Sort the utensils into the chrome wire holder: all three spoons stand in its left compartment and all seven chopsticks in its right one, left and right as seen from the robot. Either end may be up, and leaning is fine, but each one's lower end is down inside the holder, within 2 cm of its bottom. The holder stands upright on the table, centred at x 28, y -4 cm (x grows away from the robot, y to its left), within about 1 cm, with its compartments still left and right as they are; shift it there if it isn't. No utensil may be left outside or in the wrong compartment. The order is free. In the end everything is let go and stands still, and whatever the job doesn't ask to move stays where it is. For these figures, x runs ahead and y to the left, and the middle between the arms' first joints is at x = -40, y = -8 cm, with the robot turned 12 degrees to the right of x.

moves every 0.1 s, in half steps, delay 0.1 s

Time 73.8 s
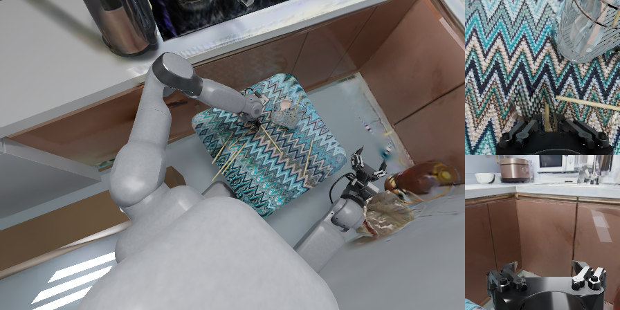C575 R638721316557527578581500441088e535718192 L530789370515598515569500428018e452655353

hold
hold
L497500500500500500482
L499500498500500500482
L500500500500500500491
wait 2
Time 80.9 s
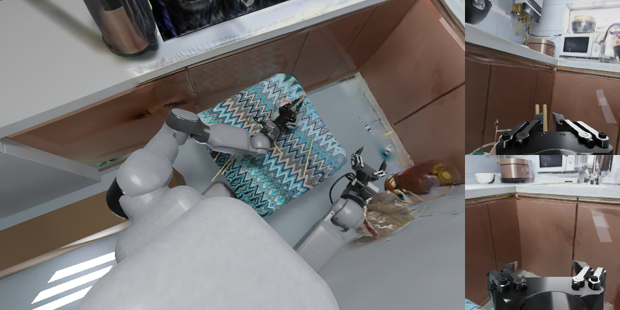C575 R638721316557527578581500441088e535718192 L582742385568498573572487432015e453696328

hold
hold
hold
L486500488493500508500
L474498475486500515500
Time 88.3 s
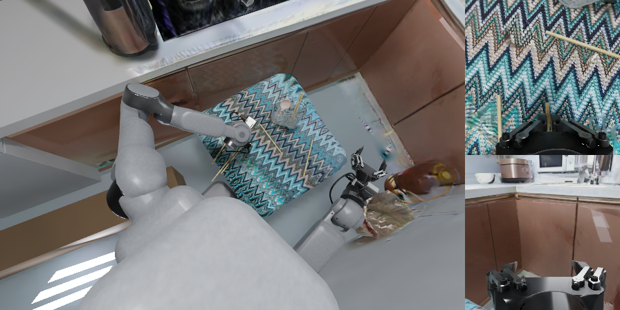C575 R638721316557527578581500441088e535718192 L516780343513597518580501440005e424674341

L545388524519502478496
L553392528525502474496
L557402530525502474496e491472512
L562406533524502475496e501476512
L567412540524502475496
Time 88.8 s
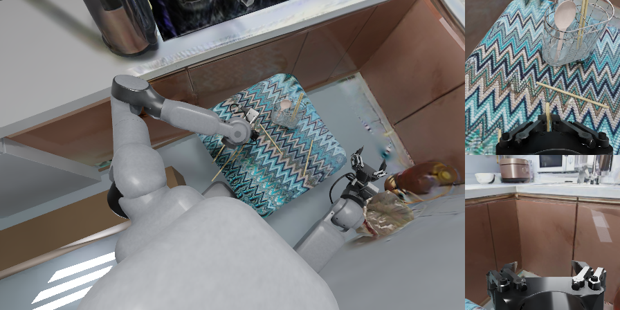C575 R638721316557527578581500441088e535718192 L530754352533587538580496440005e421668343

L570416540524500475496
L574420545524500475496
L578422544525502476496
L578428547525500476496
L580430550524500475496
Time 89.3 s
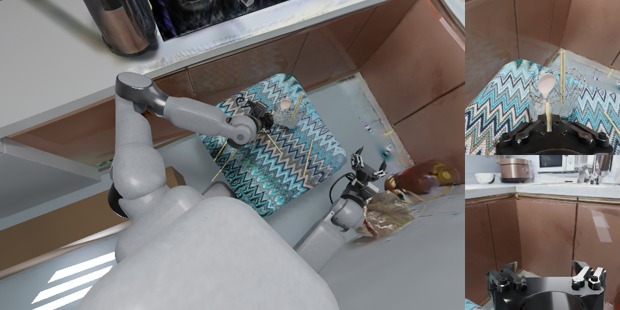C575 R638721316557527578581500441088e535718192 L547735363548569554578493438005e424668344

L581434552525500474496
L581436555525500474496
L576444548524500475496
L574444552526500475496
L569450546528500474496
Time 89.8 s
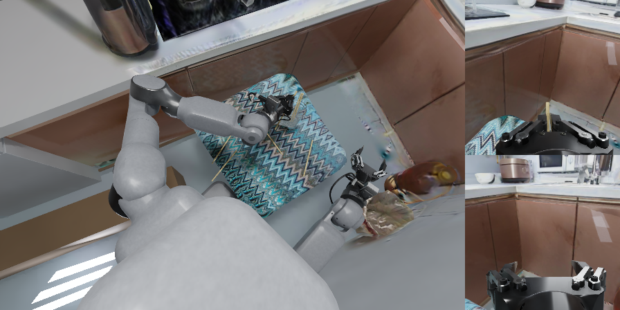C575 R638721316557527578581500441088e535718192 L570716377563537568576489435005e435673345

L561454544528500474496
L550462537526500475496
L542466533526500475496
L530476520522500479496
L518484514517498482496
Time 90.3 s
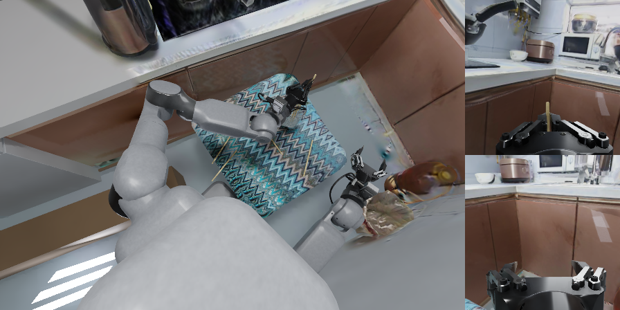C575 R638721316557527578581500441088e535718192 L583704386569503573573488432005e443678343

L509494508510500490496
L502504503
hold
hold
hold
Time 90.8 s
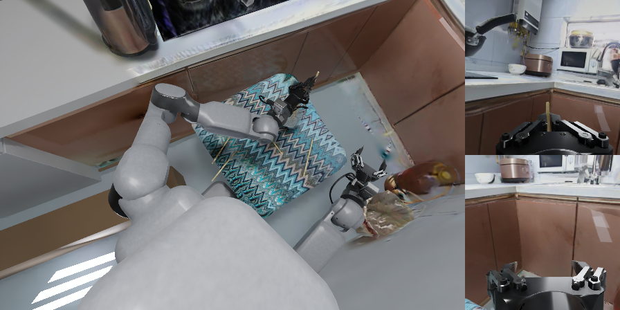C575 R638721316557527578581500441088e535718192 L584703387569497573572487432005e446680342

L499514498
L500528497
L501556494
L501570492
L500580493
L500554497
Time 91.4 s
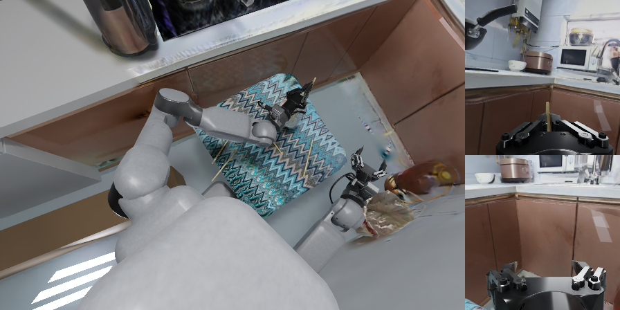C575 R638721316557527578581500441088e535718192 L584716386569497573572487432005e448685339

L500554497
L502562496e512538469
L501576492e512544463
L496556498
L498542501
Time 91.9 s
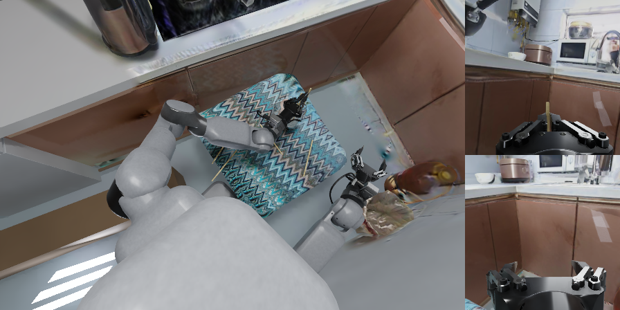C575 R638721316557527578581500441088e535718192 L584730384569497573572487432005e451692333

L500538500
L500538497e506528471
L500532497e501528472
L497526500
L498520501
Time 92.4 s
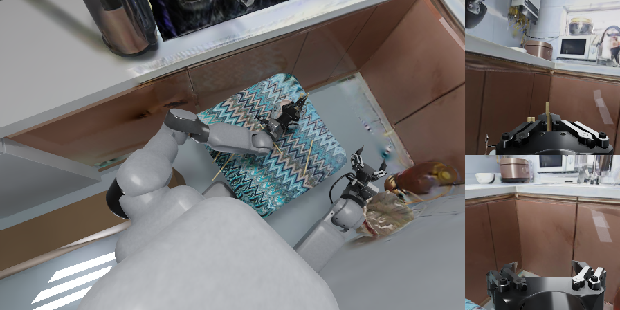C575 R638721316557527578581500441088e535718192 L584738384569497573572487432005e452697328

L500516500
L500516500e500520477
L502514499e498522474
L497518500
L498512501
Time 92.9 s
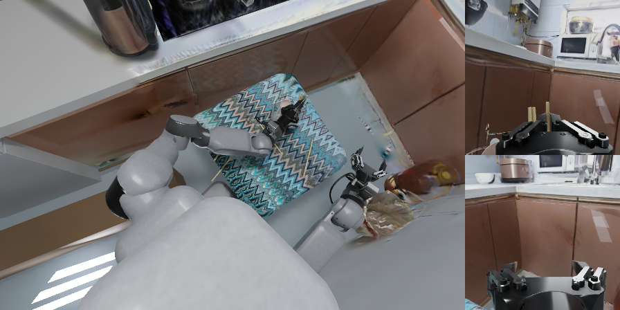C575 R638721316557527578581500441088e535718192 L584742384569497573572487432005e453700324

L500504500
hold
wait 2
L502500499500498500514
L502500499500500500513
L502500499500500500510
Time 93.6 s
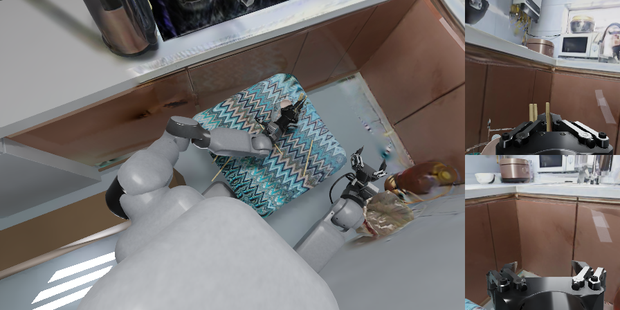C575 R638721316557527578581500441088e535718192 L585742383569497573572487432015e453700323

hold
hold
hold
hold
L486494491493498508500
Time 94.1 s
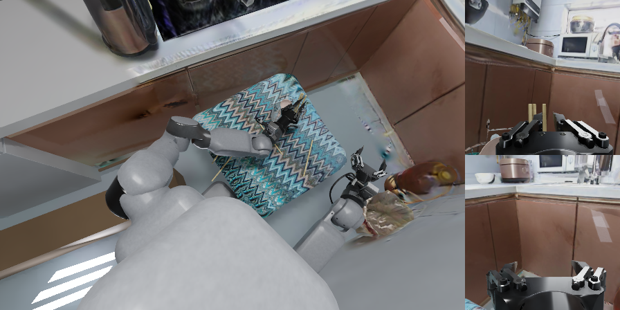C575 R638721316557527578581500441088e535718192 L584742383568497573572487432016e451700324

L472488479486498515500
L458482464480498517500
L448486457477498520500
L458486461484500515500
L456492468485500514500
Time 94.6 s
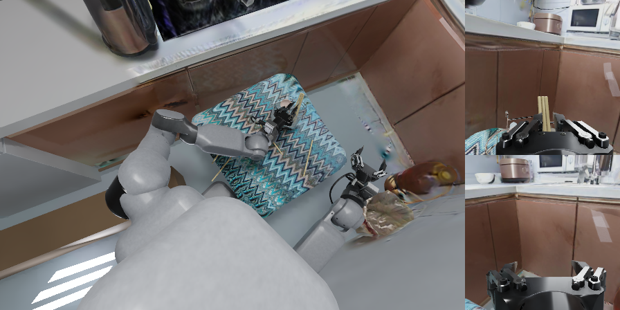C575 R638721316557527578581500441088e535718192 L573741377564520574576491436016e440695329

L444506469482498516500
L436508471482498516500
L464502479489500508500
L464506482489500508500
L446518478485498514500
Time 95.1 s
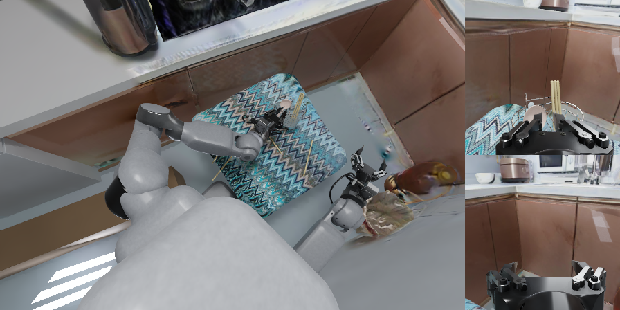C575 R638721316557527578581500441088e535718192 L561744372560536571578492439016e430691331

L433518478485498516500
L457512480488500511500
L458512484489498508500
L446522481484498512500
L434526482484498515500
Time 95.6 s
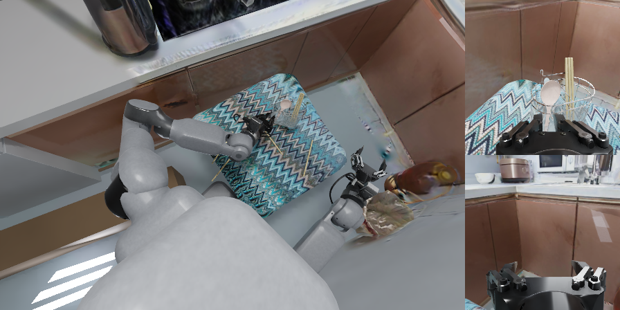C575 R638721316557527578581500441088e535718192 L545750367552554566581494441016e421685332

L456514488490498510500
L458520487490500510500
L445528484484500512500
L435532486484498515500
L459518488489498508500
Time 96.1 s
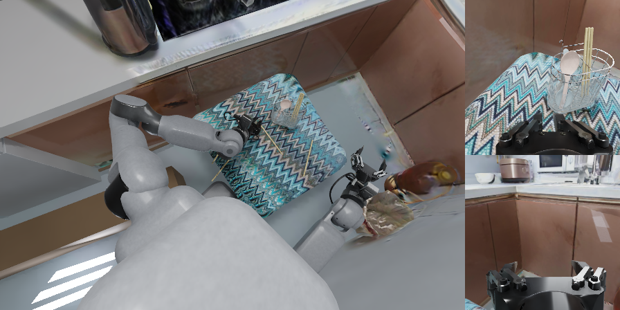C575 R638721316557527578581500441088e535718192 L531757364544568559582496443016e413679333

L459522488489500508500
L446532485484500512500
L436536488482498516500
L458522491488498511500
L461524492487500510500
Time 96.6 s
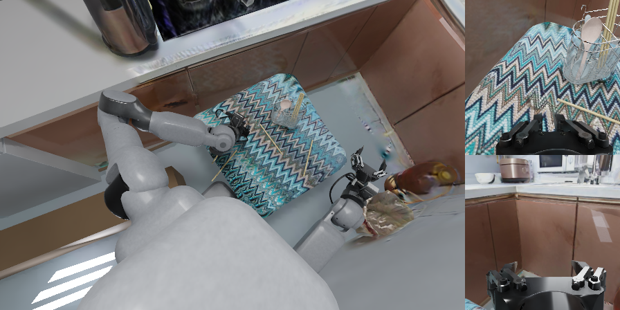C575 R638721316557527578581500441088e535718192 L519764361536578551583498445016e408674333

L449538486481500514500
L441540494480498517500
L467522500489498508500
L476520501489498508500
L472528493483498510500
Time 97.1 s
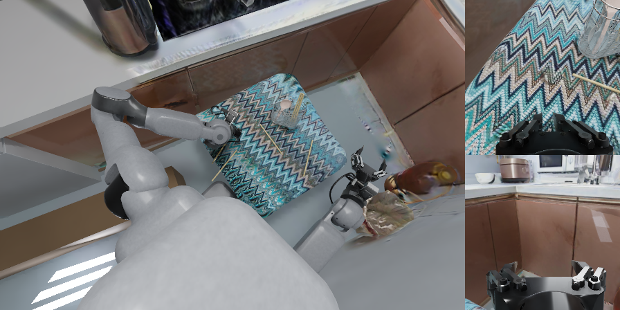C575 R638721316557527578581500441088e535718192 L507773358525589538584499445016e405670334

L473526500486498511500
L477520502489498508500
L487512502494498505500
L492512503492500506500
L494514499490500507500
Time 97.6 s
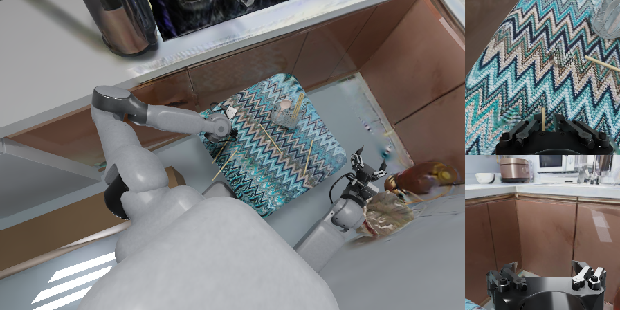C575 R638721316557527578581500441088e535718192 L502778357518594528584500446016e406670335

L498512504490498507500
L496512501489498506500
L496512505491498504500
L496512501492500506500
L500510500494500505500e515492514
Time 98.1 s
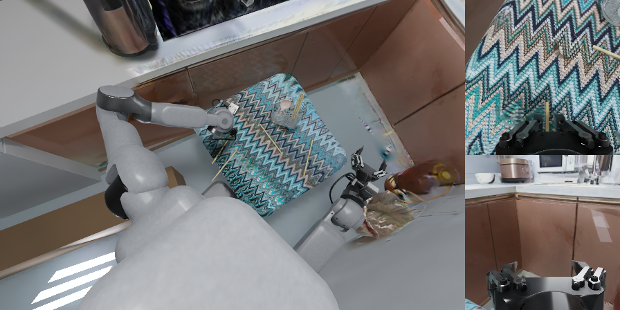C575 R638721316557527578581500441088e535718192 L500781357512597519585500447016e409671336

L501504502e511488512
hold
hold
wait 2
L500512500
L500522500
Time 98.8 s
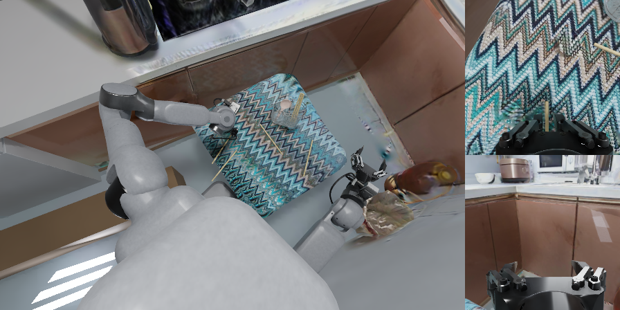C575 R638721316557527578581500441088e535718192 L500783357511598518585500447016e411671337

L500524500
L500520497
L499518498e510496507
L500518497e510494510
L500514500
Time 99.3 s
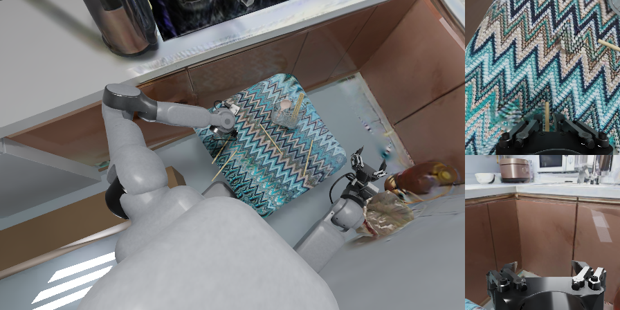C575 R638721316557527578581500441088e535718192 L500788357511598518585500447016e413672337

L501514502
L503510500
L502504499
hold
hold
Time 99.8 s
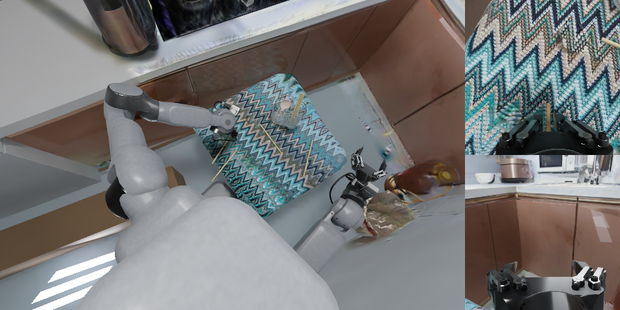C575 R638721316557527578581500441088e535718192 L500789357511598518585500447016e414672338

hold
L502500499500500500483
L500500497500500500483
L499500498500500500492
hold
hold
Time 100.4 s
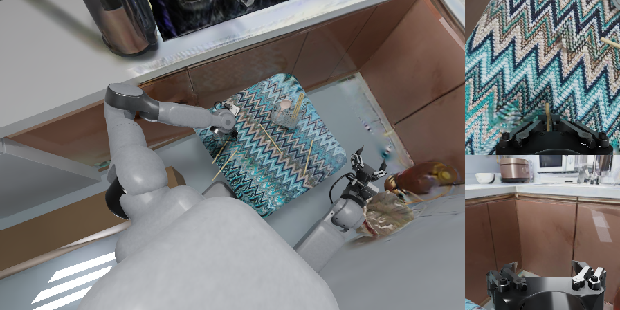C575 R638721316557527578581500441088e535718192 L501789357511598518585500447005e413671338

hold
L503472500
L504444502
L524410512507500492496
L536392515513502488496
L549390516518502481496e480452510
L559394518524502475496e480458507
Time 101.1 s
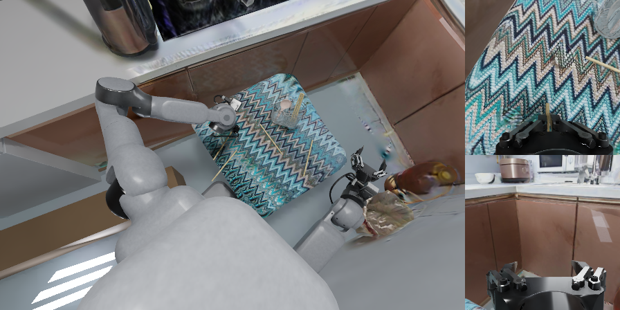C575 R638721316557527578581500441088e535718192 L506768360518595526585499447005e410665339

L564402519526504475496
L570408517526504475496
L578410524526504475496
L579416526525504476496
L584420529525502476496
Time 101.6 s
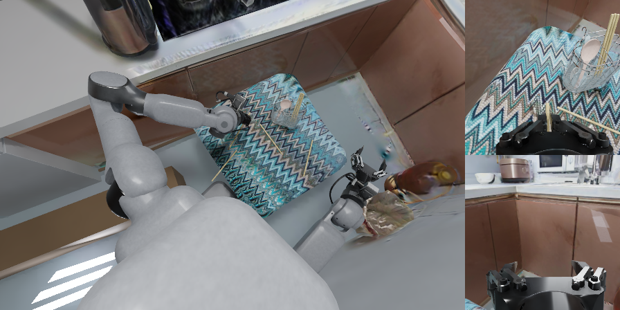C575 R638721316557527578581500441088e535718192 L524745367538579547583494444005e410662341

L587424530525502476496
L590428530525502476496
L588432531525502476496
L590436533525502476496
L591438535525502476496e550520510
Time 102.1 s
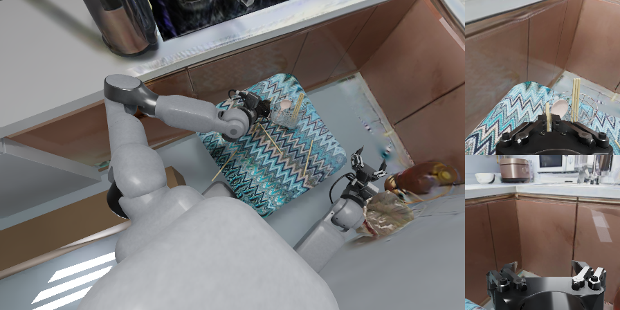C575 R638721316557527578581500441088e535718192 L547726375554556563580490440005e419668342

L588442534526502475496e552520509
L586442535528502474496
L577452530526502475496
L570454530528502477496
L559462526528502477496
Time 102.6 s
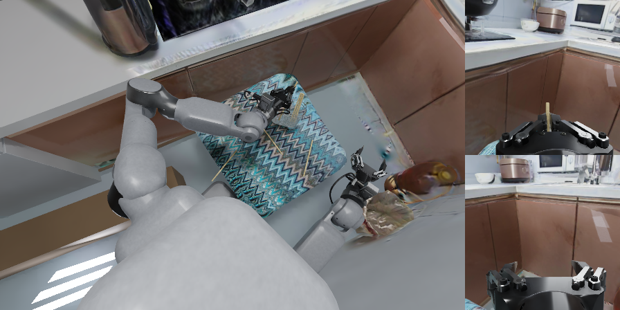C575 R638721316557527578581500441088e535718192 L569710383566523572575487435005e431675343

L551464524528502477496
L533476518523502480496
L521484514520500483496
L509496508511500492496
L502506503
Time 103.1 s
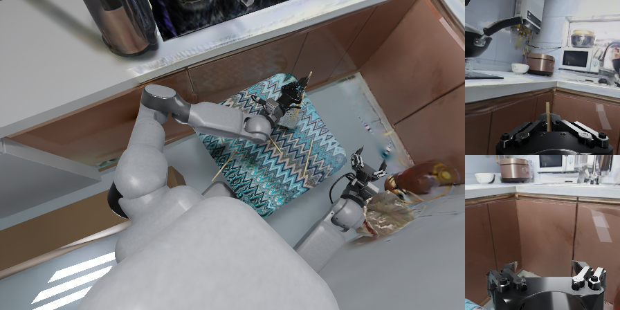C575 R638721316557527578581500441088e535718192 L577703386569498573572487432005e438680341

hold
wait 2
L500514500
L499528498
L501556494
L502570493
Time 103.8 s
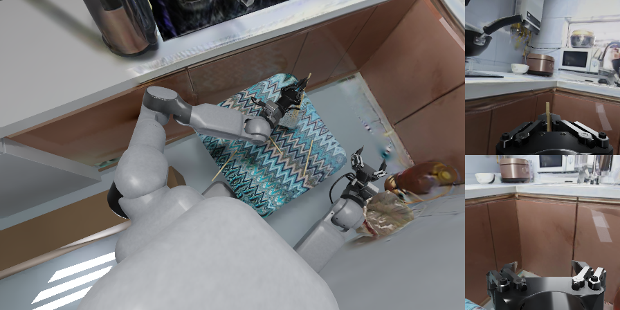C575 R638721316557527578581500441088e535718192 L577708386569497573572487432005e440682340

L502580493
L500554497
L499554496
L501562494
L500576493e514542465
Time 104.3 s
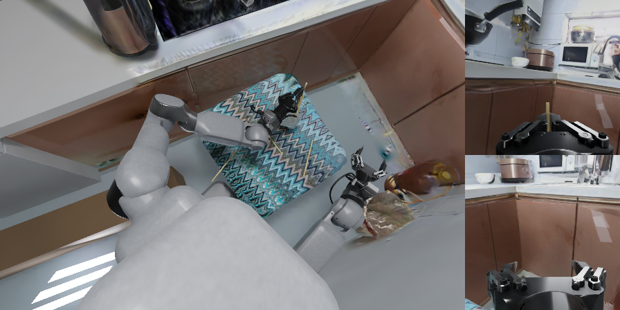C575 R638721316557527578581500441088e535718192 L578724385569497573572487432005e443688336

L500554497e506536468
L497544502
L498536501
L499538498
L500532497e504524475
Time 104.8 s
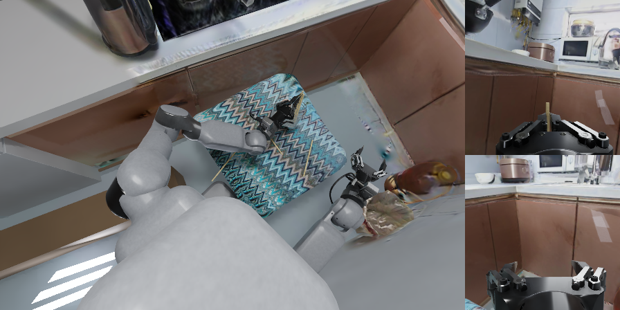C575 R638721316557527578581500441088e535718192 L578735384569497573572488432005e445695330

L502526496e502526473
L497522500
L498516501
L500514500
L502514499e500520477
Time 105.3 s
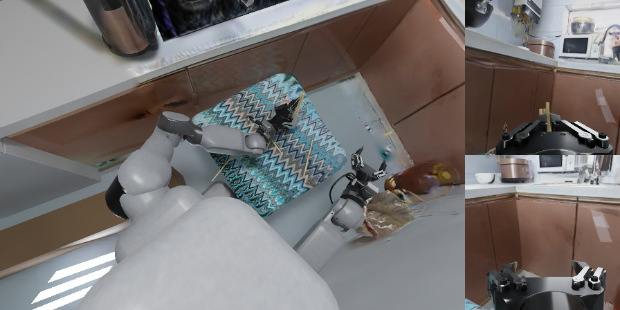C575 R638721316557527578581500441088e535718192 L578740384569498573572488432005e446698326

L502516499e501522474
L497514502
L497504502
hold
hold
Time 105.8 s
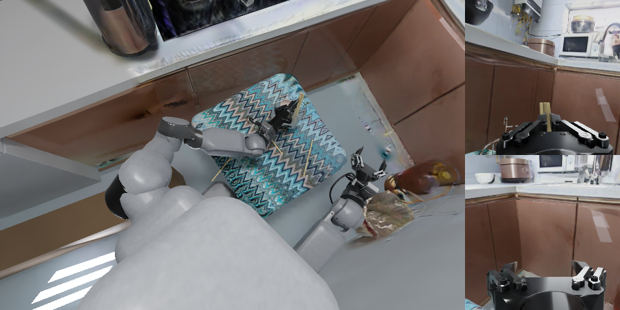C575 R638721316557527578581500441088e535718192 L578742383569498573572488432005e446701323

hold
L502498499499500498514
L502500499500500500513
L500500500500500500510
hold
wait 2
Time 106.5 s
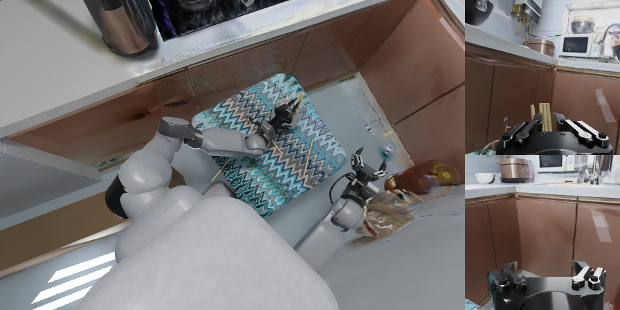C575 R638721316557527578581500441088e535718192 L578742384569498573572488432016e445701323

hold
L488500487493498508500
L474498475486498515500
L460496460482500519500
L451498454480500520500
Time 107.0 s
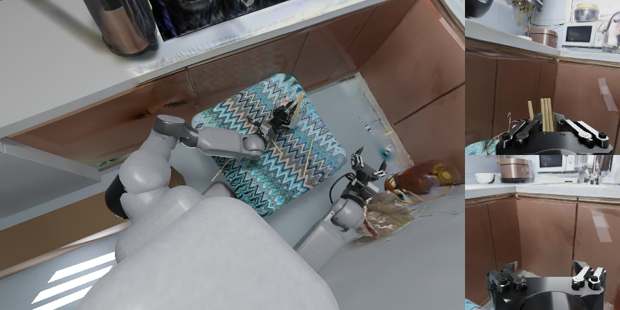C575 R638721316557527578581500441088e535718192 L572743380567511574574490434016e440698325

L459498456484500515500
L459502458485500514500
L450510457483500518500
L443512458483500518500
L466504471490500510500
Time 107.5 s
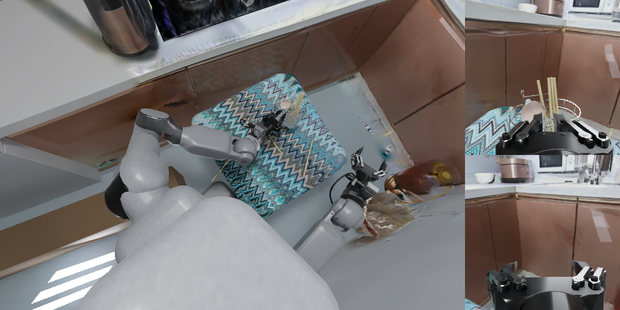C575 R638721316557527578581500441088e535718192 L561746370563531571576492436016e428694327

L466508471490500510500
L452518466485500514500
L443520460484500515500
L461512472490500510500
L461512472490500510500
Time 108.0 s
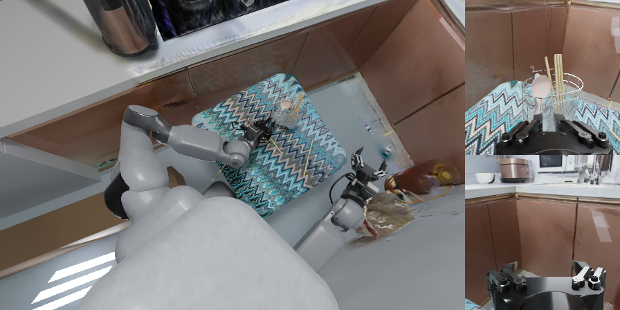C575 R638721316557527578581500441088e535718192 L548750361558547566577493437016e420689328

L450522467486498515500
L442524463485500516500
L462514473490500510500
L459518476490500510500
L452526466485500514500
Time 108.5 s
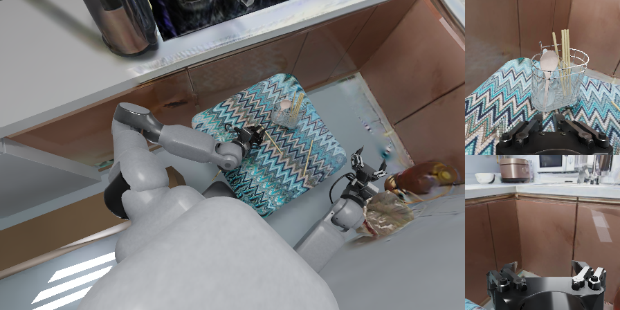C575 R638721316557527578581500441088e535718192 L537756353551561560578495438016e414685329

L442530466485500516500
L462518476490500510500
L460520477488500511500
L450528470484500515500
L444532469483500518500
